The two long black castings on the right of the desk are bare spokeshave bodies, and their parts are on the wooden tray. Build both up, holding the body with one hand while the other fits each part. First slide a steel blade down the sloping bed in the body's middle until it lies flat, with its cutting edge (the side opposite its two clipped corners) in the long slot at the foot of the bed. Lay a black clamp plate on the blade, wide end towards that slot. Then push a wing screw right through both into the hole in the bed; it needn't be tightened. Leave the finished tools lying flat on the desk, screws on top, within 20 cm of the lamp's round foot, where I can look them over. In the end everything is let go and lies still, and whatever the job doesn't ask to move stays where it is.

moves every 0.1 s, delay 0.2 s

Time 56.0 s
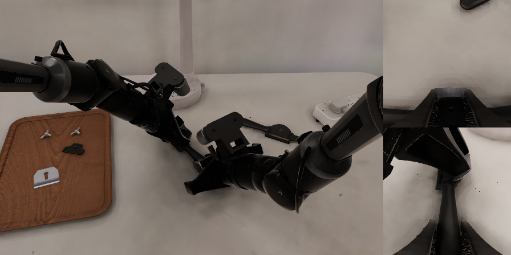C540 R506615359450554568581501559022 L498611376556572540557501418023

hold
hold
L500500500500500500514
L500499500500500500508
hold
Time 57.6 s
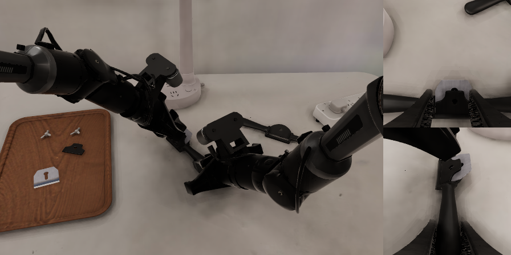C540 R506615359450554568581501559022 L493605375554572543562501421031

L462501502499482498500
L460500501500481498500
L466499501500483498500
L463499502501481498500
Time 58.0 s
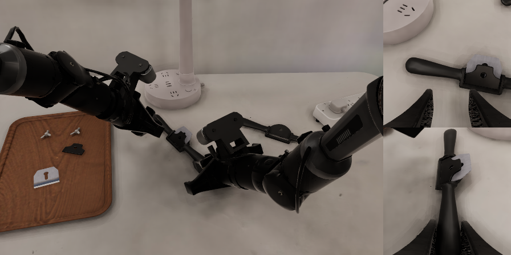C540 R506615359450554568581501559022 L480604375546572552575500434031

L460499503502479497500
L464499501502482498500
L461499502502482498500
L458498502503480498500
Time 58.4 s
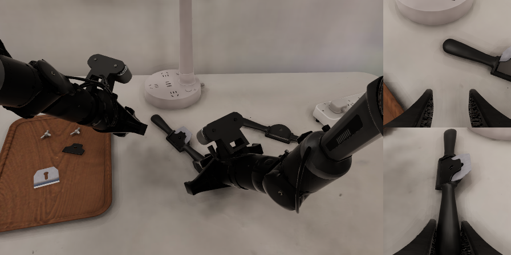C540 R506615359450554568581501559022 L469604376535571561587499451031

L463498501502483498500
L460499502503481497500
L458499501504480497500
L463499501504482497500
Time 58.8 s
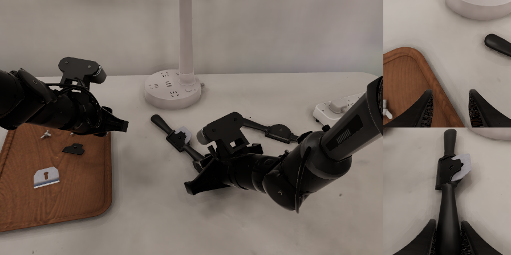C540 R506615359450554568581501559022 L457604377524569569595499468031

L460499501505482498500
L458498501505482499500
L462498501505485499500
L462500501505485499500
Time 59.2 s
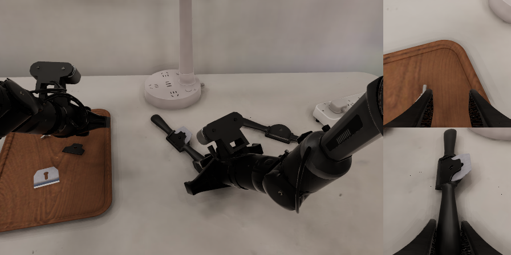C540 R506615359450554568581501559022 L445605377511566575599497488031

L464501500505484498500
L467502500505486499500
L476504499503490500500
L481508499502492500500
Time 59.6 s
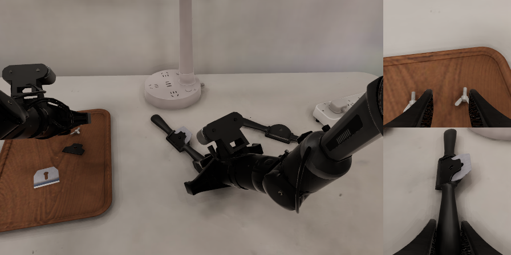C540 R506615359450554568581501559022 L434604378499561579600496505031

L484511498502494500500
L485513497501494500500
L487512497501495500500
L489510498501496501500
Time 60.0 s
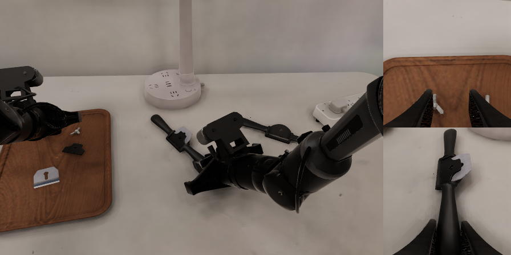C540 R506615359450554568581501559022 L428605379492558581599495514031

L491508498501497501500
L493509498
L495511497
L496512497
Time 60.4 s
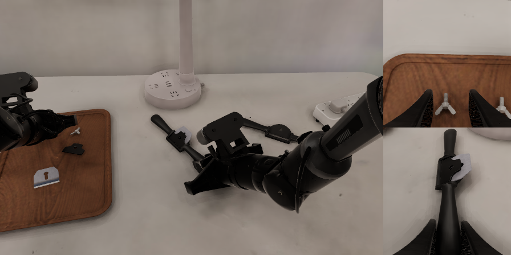C540 R506615359450554568581501559022 L425607379488557581598494519031

L497510497
L498507497
L498504497
L498504497
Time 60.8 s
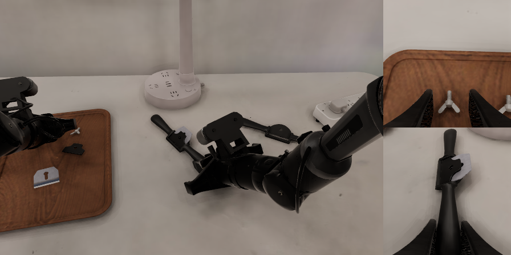C540 R506615359450554568581501559022 L424609379487557581598494519031

L498504497
L498504497
L498503498
L499502499
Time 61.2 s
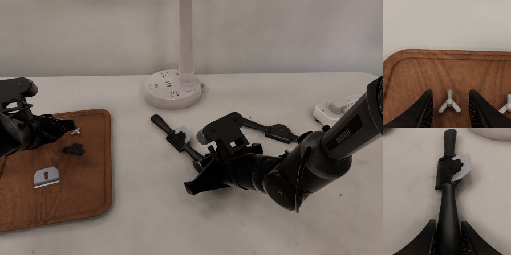C540 R506615359450554568581501559022 L424610379487557581598495519031

hold
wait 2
L501504500
L503506501
L504508501
